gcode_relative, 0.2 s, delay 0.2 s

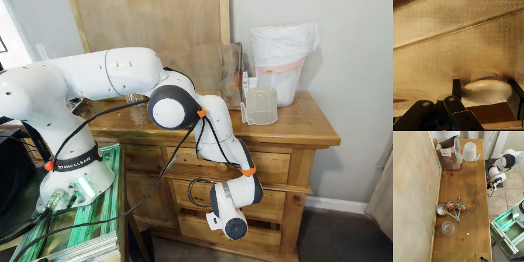R 474 21 -399, 23 77 -59, 74 -53 -41, 47. Camera 218 -586 349, 24 86 -46, 94 -32 -11

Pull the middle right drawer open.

G91 G1 X-9.0 Y-14.0 Z3.3 A0.0 B0.0 C0.0 S6.6
